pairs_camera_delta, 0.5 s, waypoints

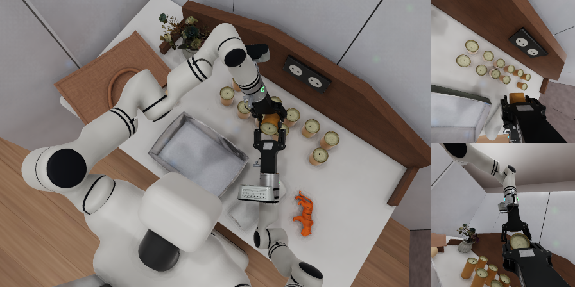R 157 -50 939, 4 -100 3, 90 2 -44, 51. L 162 -77 950, 40 40 83, 89 4 -45, 61. Camera 1118, -1 -27 -96

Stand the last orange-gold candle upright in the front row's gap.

R: position x=+10 y=+44 z=+8 rotation rx=-7.2 ry=-6.1 rz=+4.1 grip=-14 | L: position x=-25 y=-20 z=-36 rotation rx=+3.8 ry=+3.4 rz=+10.1 grip=+1
